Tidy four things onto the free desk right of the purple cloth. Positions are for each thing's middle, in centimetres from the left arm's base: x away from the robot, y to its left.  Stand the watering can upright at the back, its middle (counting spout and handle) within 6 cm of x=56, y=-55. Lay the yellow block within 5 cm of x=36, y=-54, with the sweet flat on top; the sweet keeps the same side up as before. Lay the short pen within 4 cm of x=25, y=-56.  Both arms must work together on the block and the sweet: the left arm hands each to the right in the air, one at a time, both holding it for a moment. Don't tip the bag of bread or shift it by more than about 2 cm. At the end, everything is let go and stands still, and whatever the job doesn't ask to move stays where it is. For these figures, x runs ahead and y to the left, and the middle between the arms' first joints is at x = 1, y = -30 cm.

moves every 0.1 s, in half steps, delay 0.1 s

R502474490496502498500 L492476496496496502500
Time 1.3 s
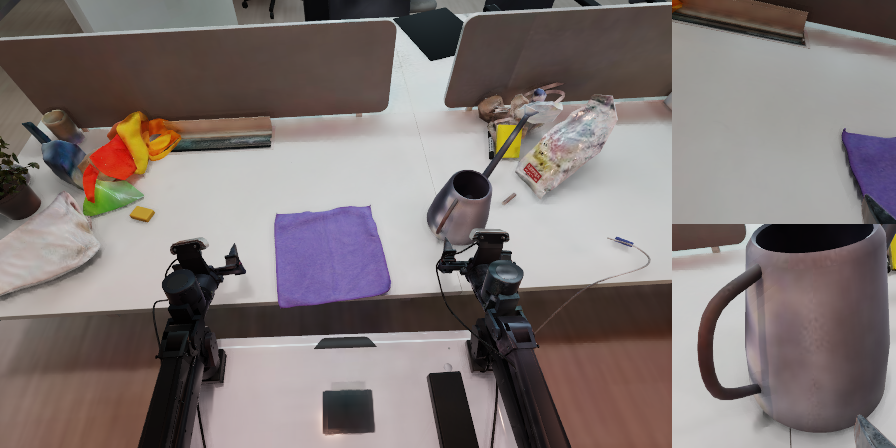C556 R576684366496523597599511501088 L429692356499531595598481508089

R507448480490504498500 L484450489492494504500
R515408469484508495500 L471412483486490505500
R522394461478510495500 L465396476480488507500
R534386460476516495500 L465390472476488507500
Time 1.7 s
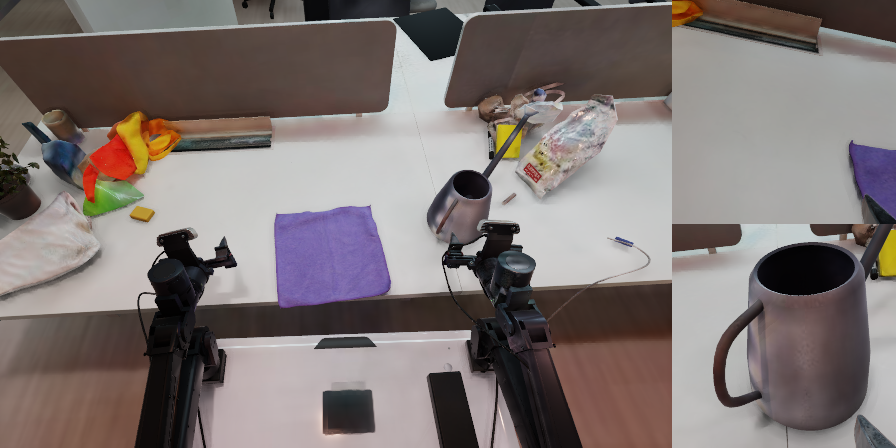C556 R578670362499529596600509498088 L425679354492537593598484515089

R540392462472520495500 L465392470472486507500
R548392466472522495500 L465394468472486507500
R554394468472526497500 L465394468472486505500
R555396473472526499500 L465396468470486505500
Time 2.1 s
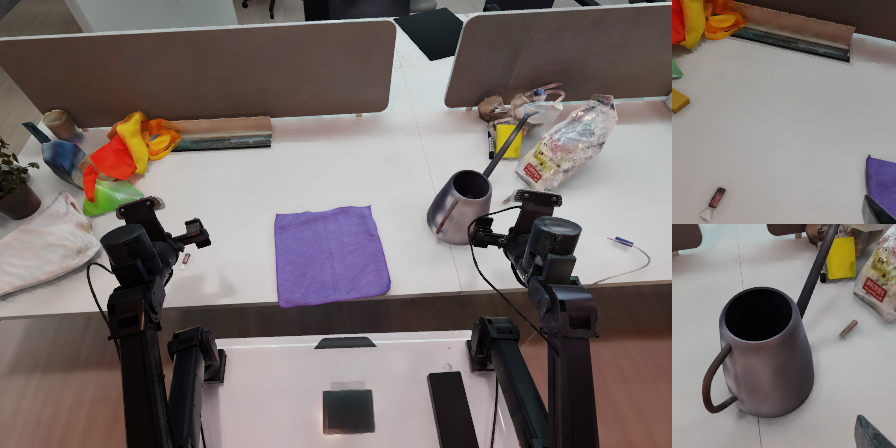C556 R587646356515542589598505481088 L418654349480549585596491528089

R557398475472528501500 L467396468470486503500
R559400477474528503500 L467398468472486501500
R559402477476528503500 L469398469472486499500
R547422482478522505500 L477422473474490499500
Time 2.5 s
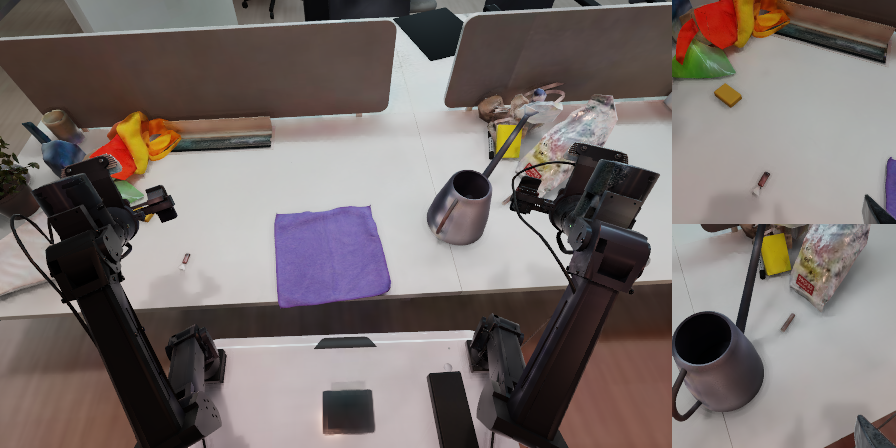C556 R601623352534555577591500460088 L411629343469561573592498540089

R535444484482518505500 L485444477478492497500
R515476489488508505500 L495476484486498497500
R502496492494502504500 L500498492492500498500
R496504496 L504506496
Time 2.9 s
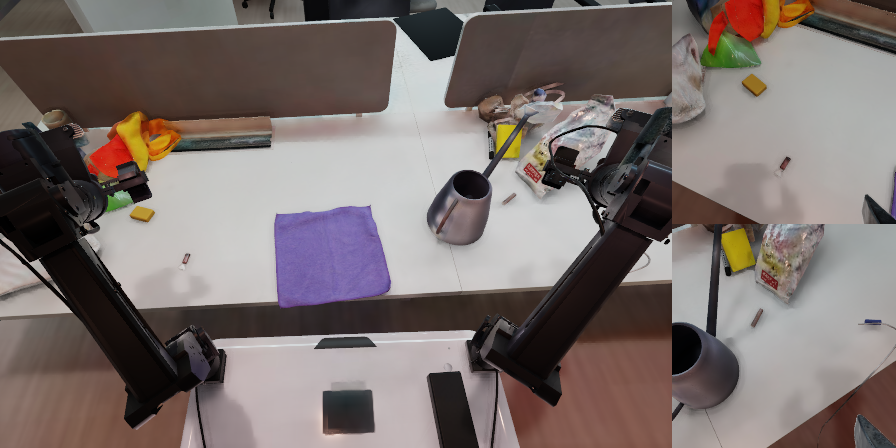C556 R607613350540562567587498450088 L408618340466568565589502545089

R496502500
hold
hold
hold
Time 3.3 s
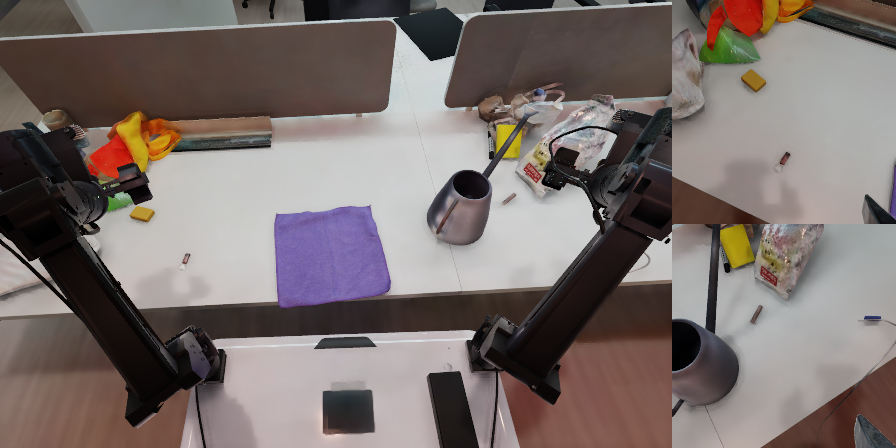C556 R607613350540563567587498450088 L408618340467569564589502545089

hold
hold
hold
R489516522500510504460 L489522516500494500477
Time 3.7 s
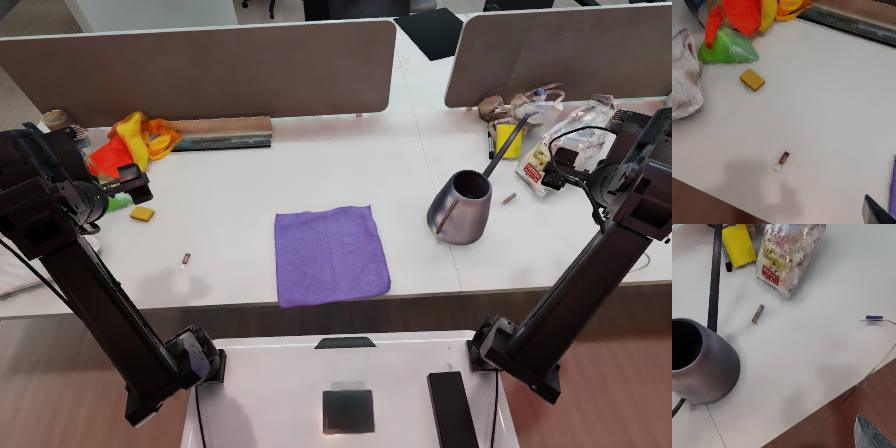C556 R607614350539563567587498450088 L408618340467569564590502544089

R478532541500522508460 L479542529500486500477
R475550567503544512462 L458568550500474500488
R470560585505560516481 L447582564502468500500
R464568596507566518493 L441590573502464500500
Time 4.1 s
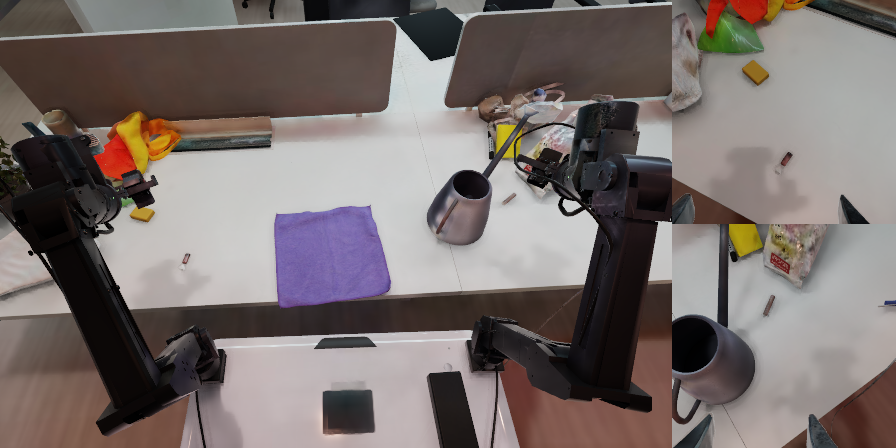C556 R599624362543568559580502439037 L404632348463573557585503552066

R462568596511566519500 L440588575504464502500
R460566596515562519500 L442588575506464502500
R458566596517560519500 L443588573506464500500
R453568598517558517500 L442588575506464500500
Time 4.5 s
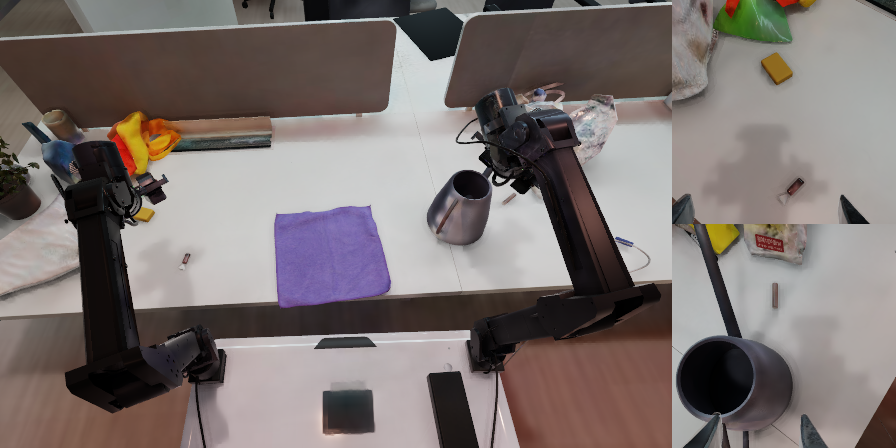C556 R589640380553574543553511416037 L395653363453575547573503568066

R453564598517558515500 L442590575506464502500
R455564598519556515500 L445588574506464502500
R458564594519554513500 L445588574506464502500
R466550577518546509500 L445590574506464500500
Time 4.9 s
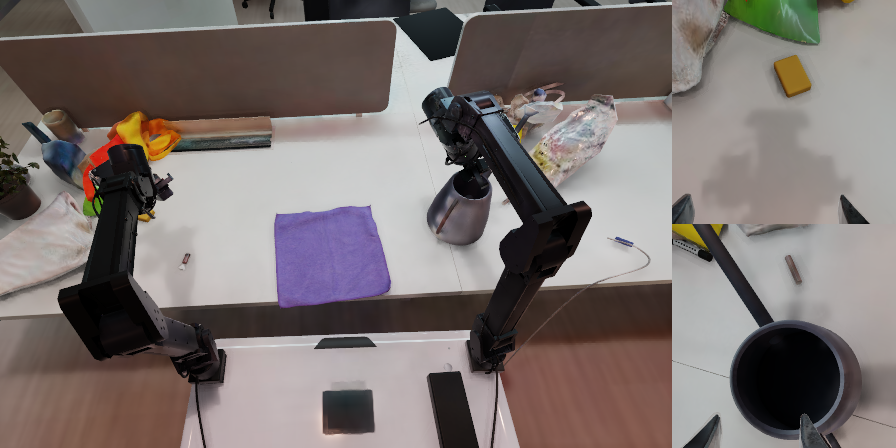C556 R580654397556577532525521405037 L387670376446576537560504580066

R475538559514538505500 L447592572506464500500
R493512528510522500500 L447586572506466502500
R506498504504510496500 L447582572506466502500
R510488496502504494500 L453566558506470502500
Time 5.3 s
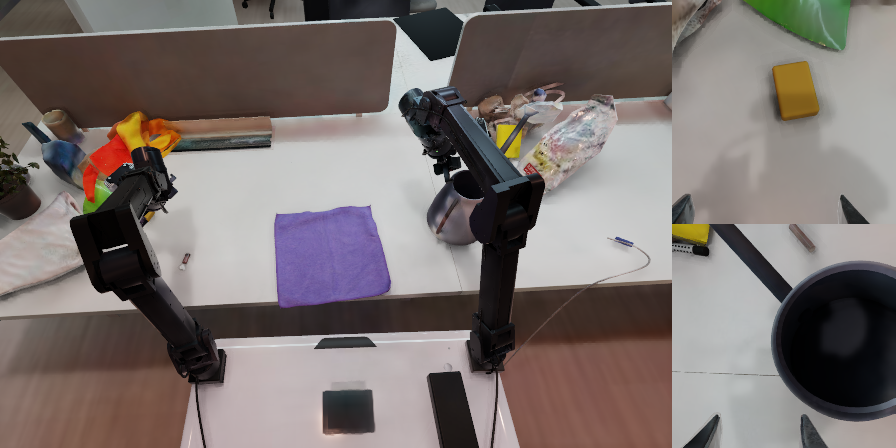C556 R574662406557578526505528404037 L377693393441578523541504591066

R510488496502502494500 L464552544506476502500
R510490496502502494500 L477520523506484504500
R510490498502502494500 L488498507504490504500
R508492498 L490486500504494506500
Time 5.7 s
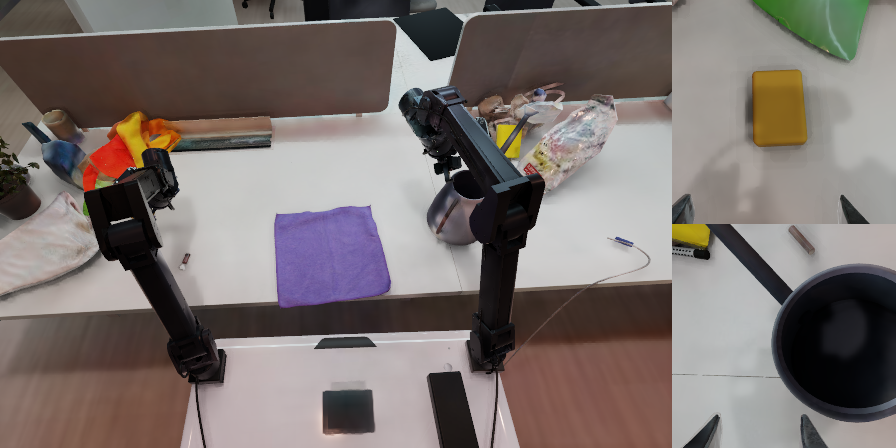C556 R575662406558577526505528404037 L374701400440578519533502594066

R504494498 L492490498502496506500
R502494498 L494494496
R502496498 L494492496
L496494498
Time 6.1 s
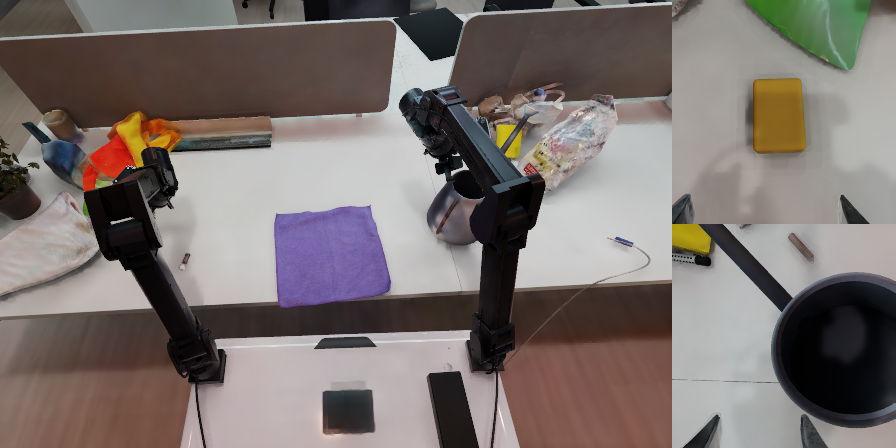C556 R575661406559576526505528404037 L373700400439577519532502595066

L498496498
L500496500
hold
hold
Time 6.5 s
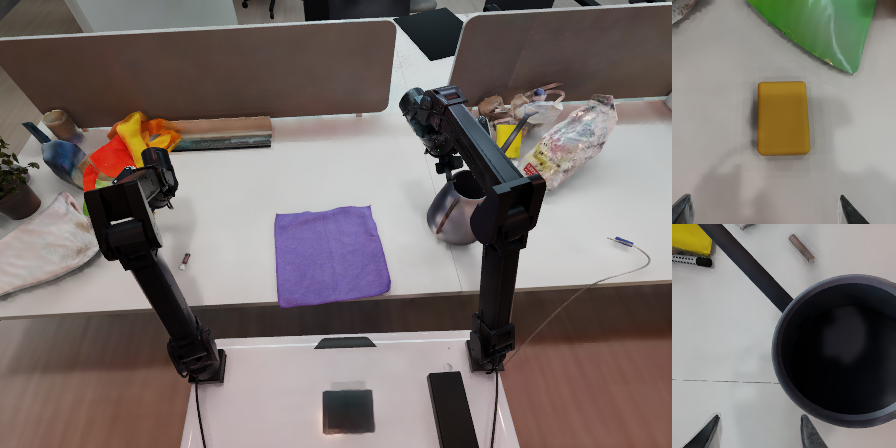C556 R575661406559576526505529404037 L373700400438576518531502595066

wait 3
R516514505500498504500 L486516509
R532530507500494510500 L469532519500498500500
R545546516499492514500 L455558526
R547556522499490516500 L451574528498498498500
R535556526499492514500 L467564522
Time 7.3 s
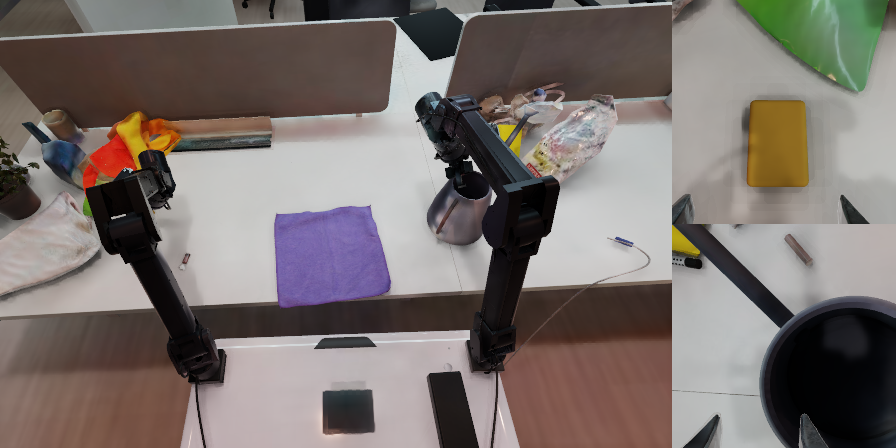C556 R583667407556579526505528404037 L366707403437576517529502596066

R525550525502494510500 L483548515
R513538523502494506500 L493534512
R509532518502496504500 L496532508
R503520512502498504463 L498522504500502498460
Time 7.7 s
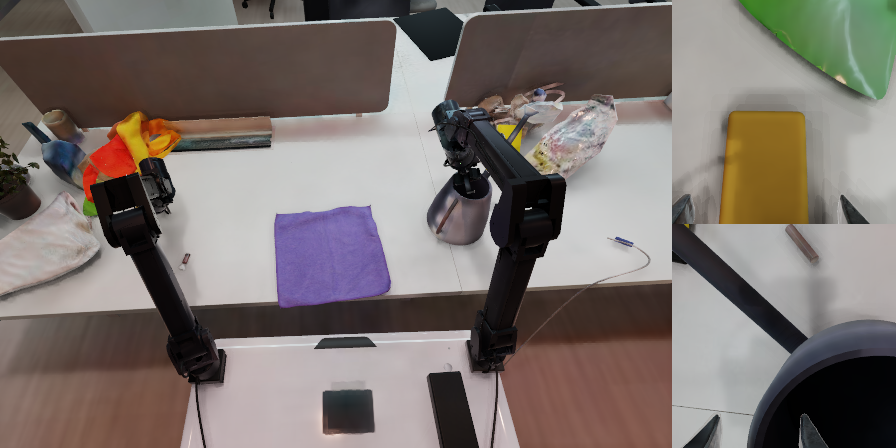C556 R589676410552581528506529404037 L363715406437576517528502596066

R500512506500498504463 L500514502498502498460
R496508504498498504478 L502510500498502498460
R496508502498498502491 L502510500498502498465
R496508500498498502492 L502510500498502498468
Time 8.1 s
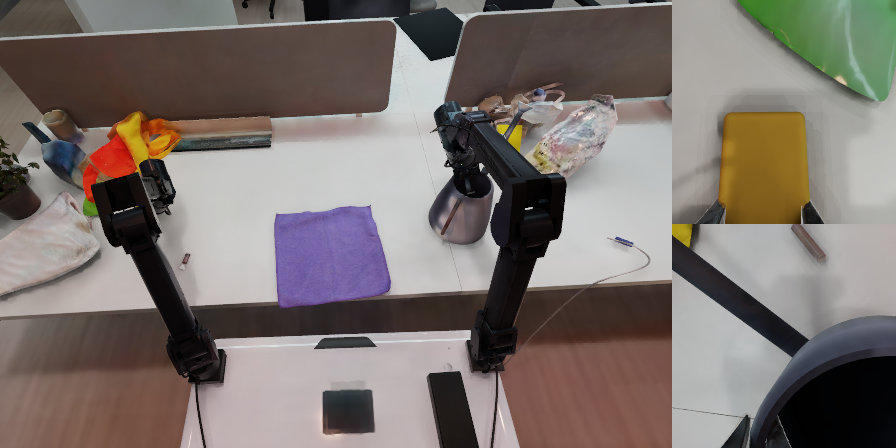C556 R589677411551581529506530405009 L362716406437575517528502596033

R496508500496498502492 L502510500498502498468
R496506500 L502510500498502498468
R496506500 L502508500
R496506500 L502508500
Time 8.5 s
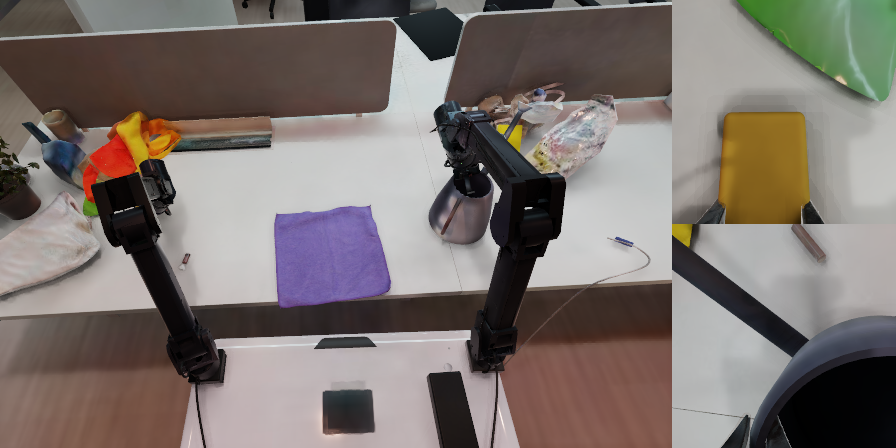C556 R589677411551581528506530405009 L362716406437575517528502596033

R496506500 L502506498
R498506498 L502504500
R498506498 L502504500
R496506498 L502504498
R498504498 L502504498
R498504498
R498482500 L504480498
R498460500500500500492 L508456498
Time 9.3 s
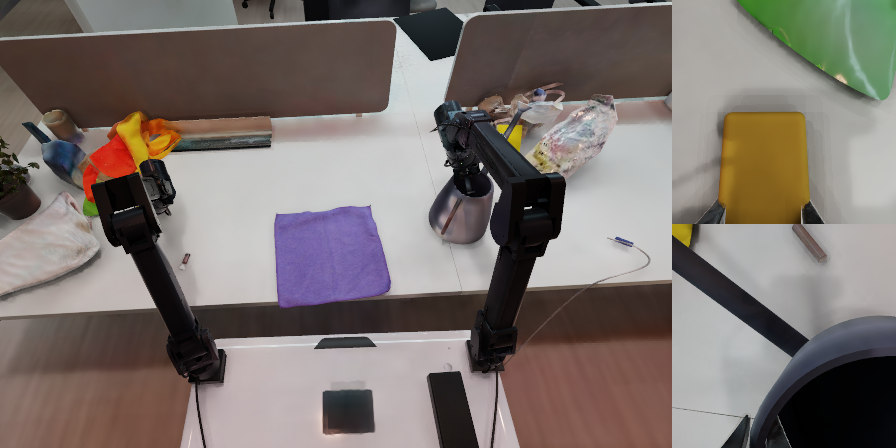C556 R589677411551582528506529404009 L362716406437576517528502596033

R490438508502488498492 L535426490500512500490
R485416519506478494492 L555400485502522504490
R476430539510464492492 L585416484504544506490
R468456545510454490492 L605452479502560506490
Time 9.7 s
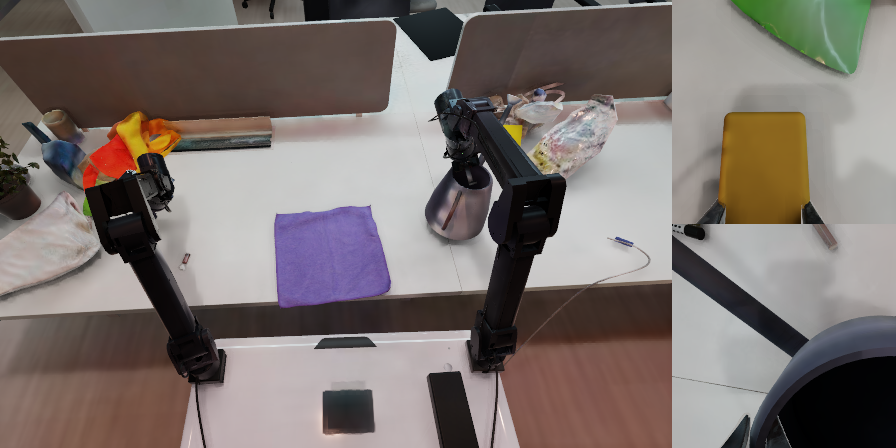C556 R585671413544584531516526405009 L371706402442578524539502592033

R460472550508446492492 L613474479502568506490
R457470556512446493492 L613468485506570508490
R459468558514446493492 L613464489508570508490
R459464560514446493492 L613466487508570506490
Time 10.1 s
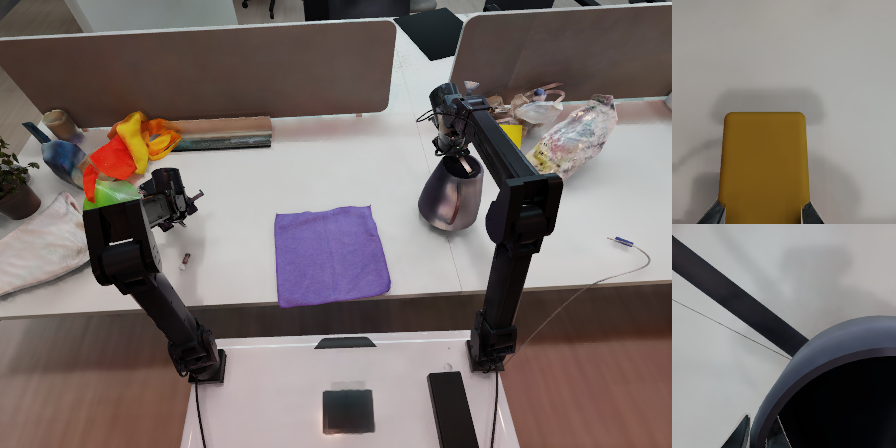C556 R575671421531585542548525416009 L393703393458579545575502566031

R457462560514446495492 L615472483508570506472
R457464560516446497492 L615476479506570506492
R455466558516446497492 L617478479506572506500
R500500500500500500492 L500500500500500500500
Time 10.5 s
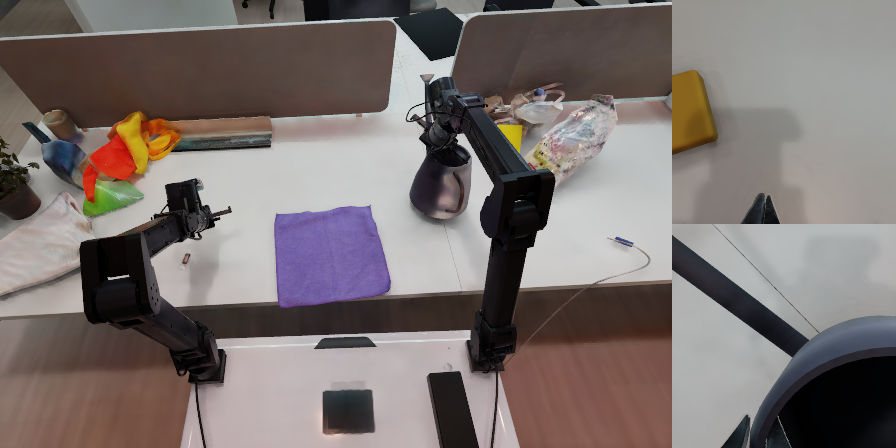C556 R565671430512586550575526439009 L413701385483578561597501526000

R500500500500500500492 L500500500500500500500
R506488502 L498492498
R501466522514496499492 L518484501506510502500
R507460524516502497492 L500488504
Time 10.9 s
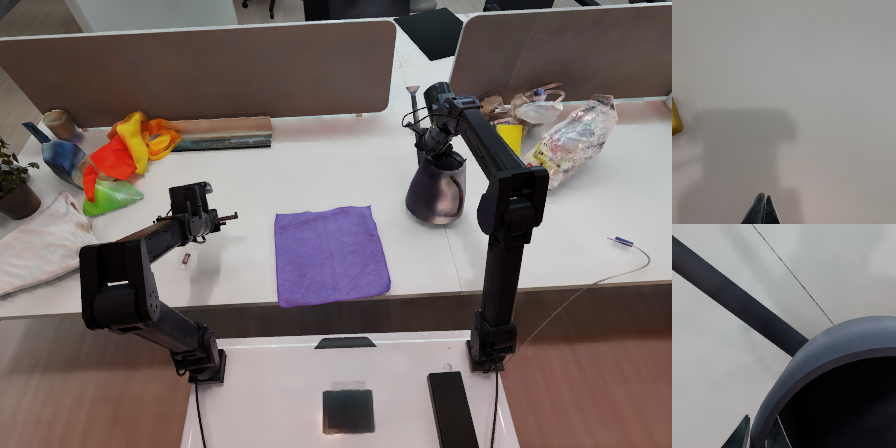C556 R563676428507589545578523442009 L416702384489579561598499519000

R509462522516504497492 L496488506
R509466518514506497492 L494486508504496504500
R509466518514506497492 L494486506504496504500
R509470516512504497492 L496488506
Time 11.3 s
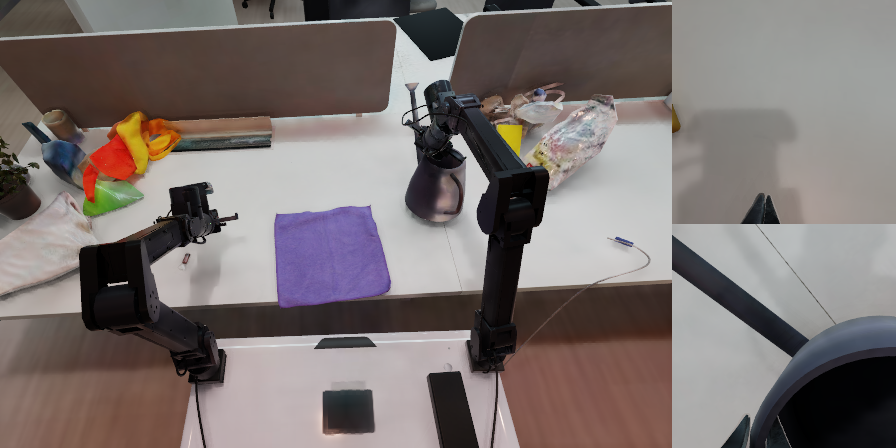C556 R563675430507588546578524442009 L416702384488578561598500519000

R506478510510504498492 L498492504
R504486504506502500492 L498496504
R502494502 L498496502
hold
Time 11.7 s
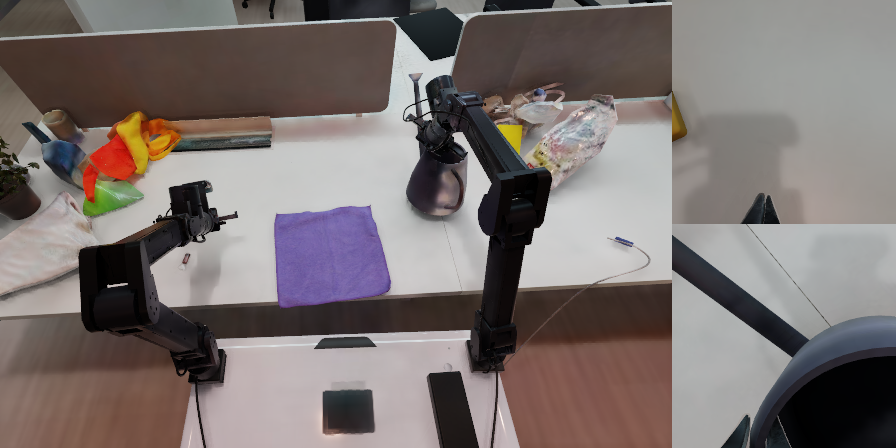C556 R564671431509586551577527442009 L416701384487578562598501519000

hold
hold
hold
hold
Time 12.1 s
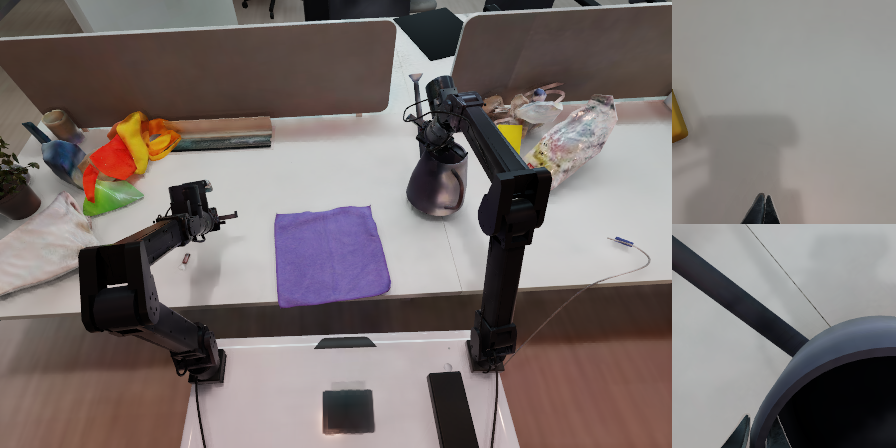C556 R564672431509586551577526442009 L416700385487578562598501520000

hold
R494492508502492498492 L480504501500486500540
R489486518506484496492 L458506502502474500540
R479486531508472496492 L428510503502454500540
R470494539510466498492 L410512504502442500535
R473520531506472500492 L416512502502446502522
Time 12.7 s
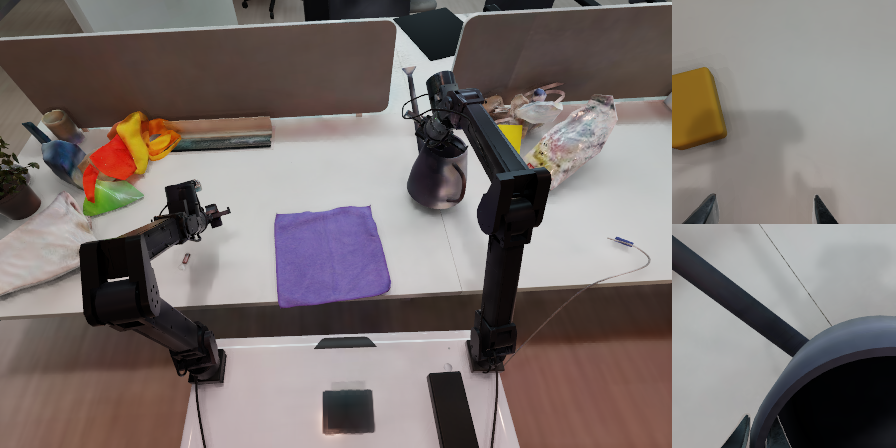C556 R562669435505583555583527451009 L408701386474577558592501539050

R481538521504480500492 L432510501502456502509
R489542512502490500492 L464506500502476500500
R494536506500494500492 L486502499500490500500
R494526506 L496502498
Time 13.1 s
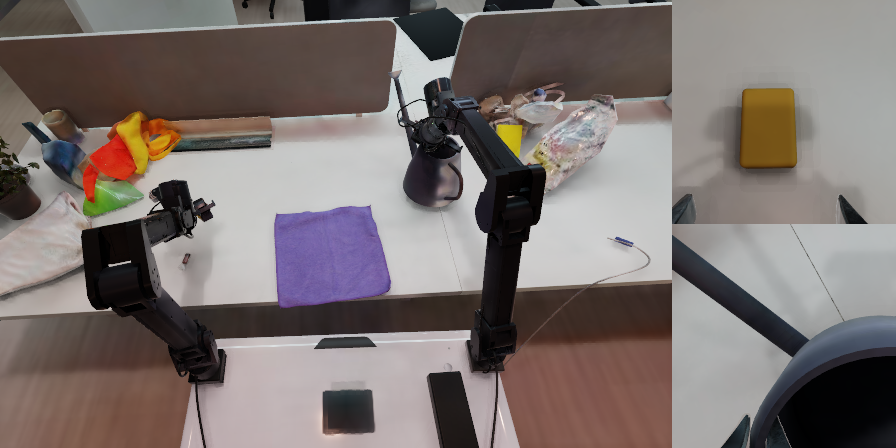C556 R559675438501582557588527460009 L398703388461576552581501559065

R494522506 L498504498
R494514506 L498506496
R494508504 L498506496
R496506500 L498504496
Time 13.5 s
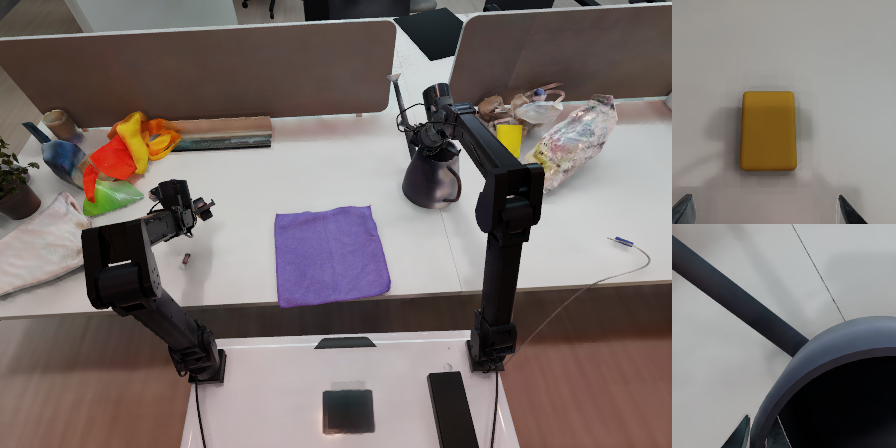C556 R559677439500582558588528461009 L398703388461576552580501559065

R494508500 L500504498
R494508500
R496508500
R496508500
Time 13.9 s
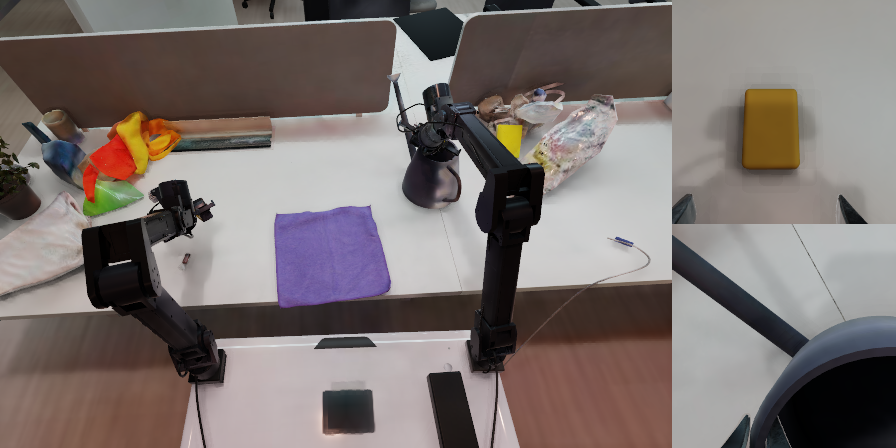C556 R559677439500581558588528461009 L398703388460576551580502560065

R496506500
R496506498
R496506498
R496506498
R498504498
R498504500 L491514512
R498504498 L483526525
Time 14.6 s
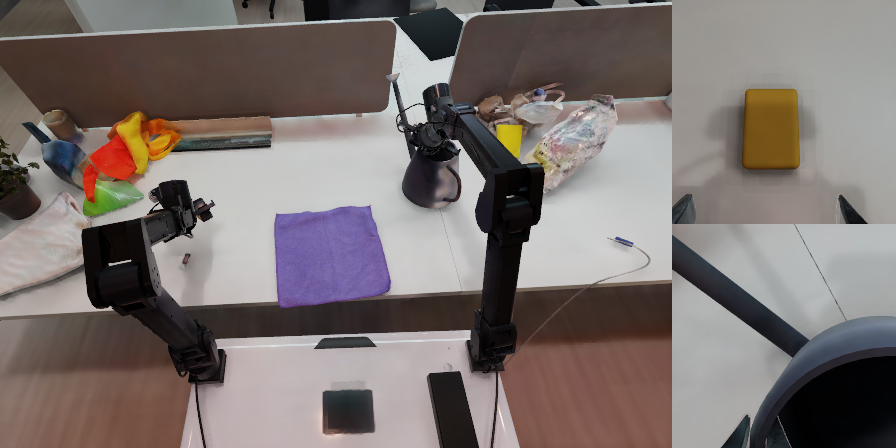C556 R559677439500581558588528461009 L398704388460577550580502560065

R500504498 L476540535
R500504498 L476548541
L485542529
L493528522506502500500
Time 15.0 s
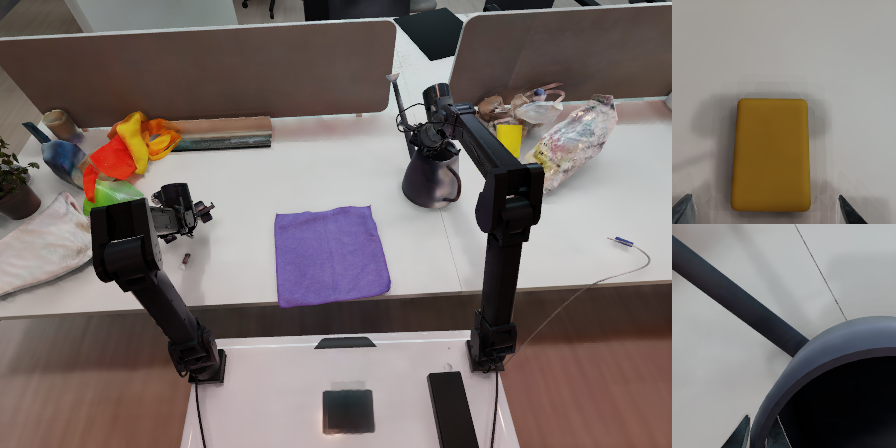C556 R559677439500581558588528462009 L394713392460578549579503561065

L497516518506502502500
L497518512
L498508506502502500460
L502504502500502500460
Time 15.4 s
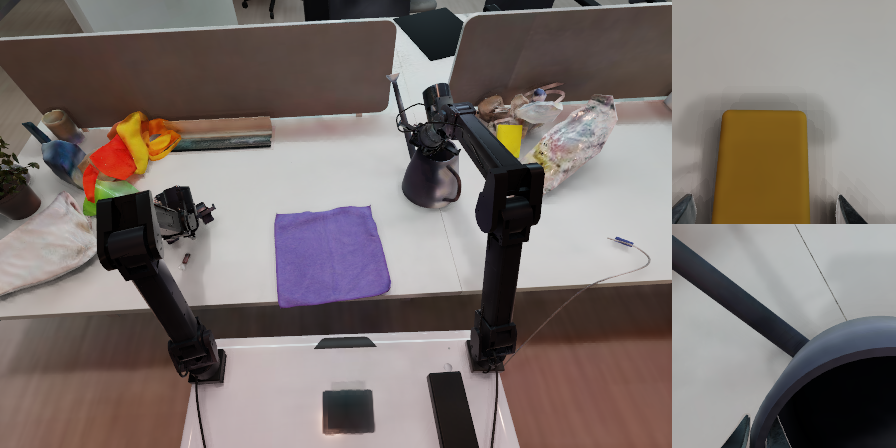C556 R559677439500581558588528462009 L393717395459576551579502561051

L504506498500504498460
L504504498500504498466
L504504500498504498468
L504506498498502498468
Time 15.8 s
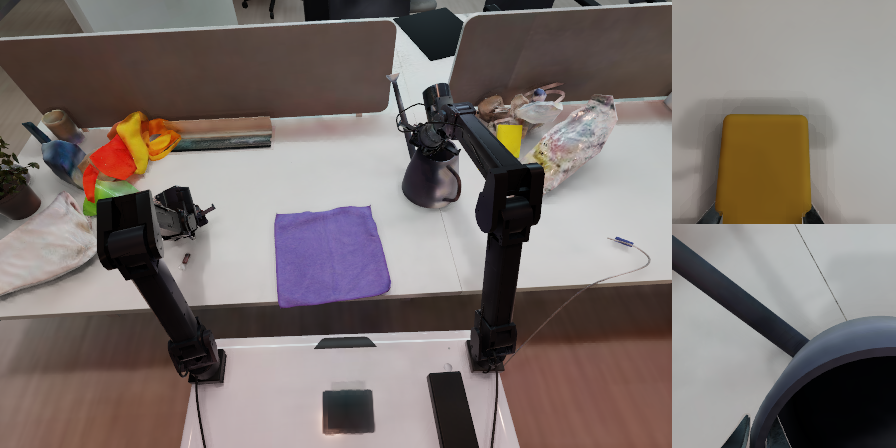C556 R559677439500581558588528462009 L392717395459575551579502561033

L504504498498502498468
L504504498
L504504498
L504504498
L504504498
L504504498
L504504498
L504504498
L502504498
R500502500500500500520 L504478496
R500502500500500500520 L506452494502500500490
R501476482500500500514 L531424485502512502490
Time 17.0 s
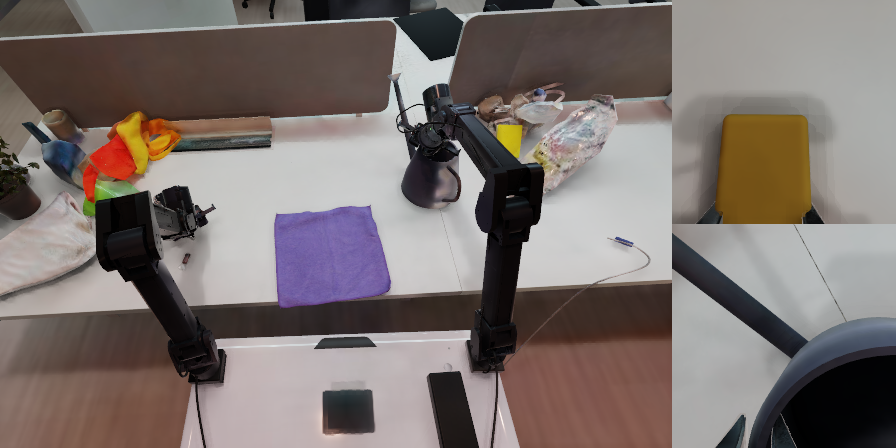C556 R559679438499582557588527461027 L394715393462578550580501559033

R503438468 L549402484506524504490
R495428436510482494500 L587428478504546504490
R484436413515464489500 L611464473502562504490
R464478414521446485500 L623482472500572504490
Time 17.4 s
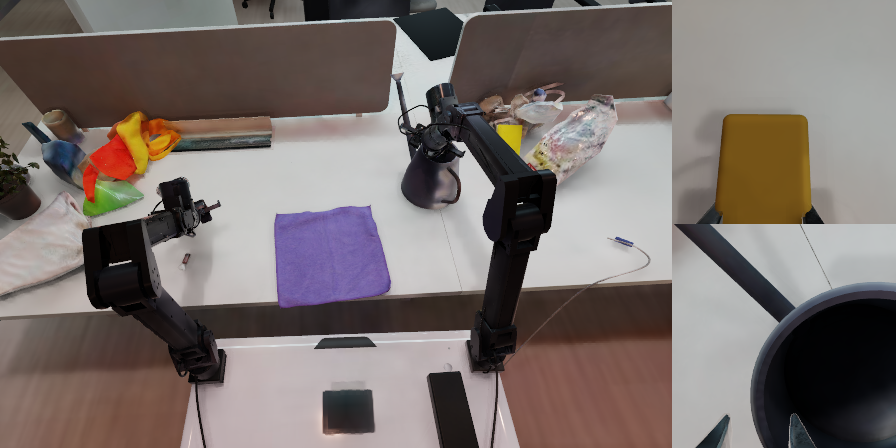C556 R558672429497582557591526467028 L405703388472576559591501542033

R453510426529434485500 L623476476504574504490
R449526432533428487540 L623474478506572504490
R449520436537428490540 L625478476506572504490
R447512439540428494526 L625482474506574504490
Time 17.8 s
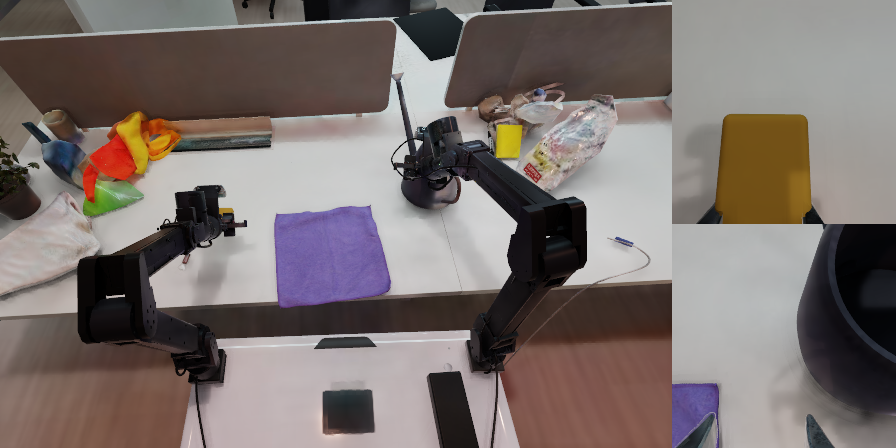C556 R549677411479576561598520509051 L426701381503577564600500496033

R447514437540426498507 L623484474506574502490
R447516435540426502500 L625488474504574502490
R445518433538426506500 L625488472506572502490
R447516433538426510500 L625488474508572500490
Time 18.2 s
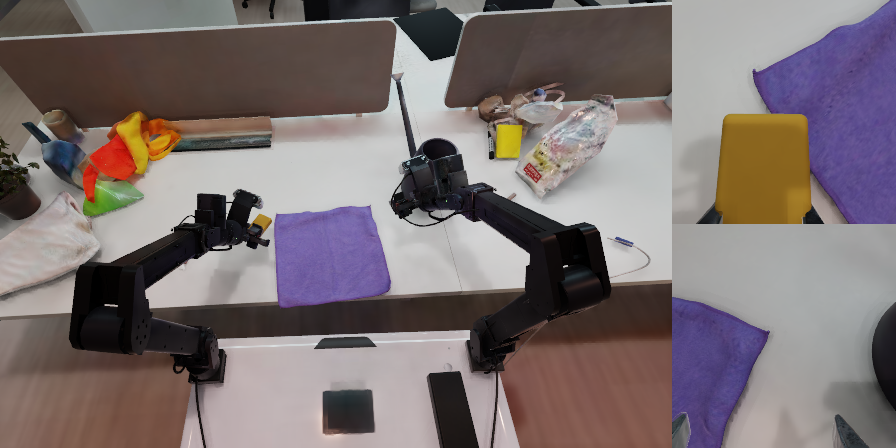C556 R538684396451565558582514555068 L447700374532577555586500450033

R447516431537426514500 L625490474506574500490
R447516429535426516500 L627492474506574500490
R447518429533426520500 L628494470508574500490
R439520435527426519500 L626496470506572498490
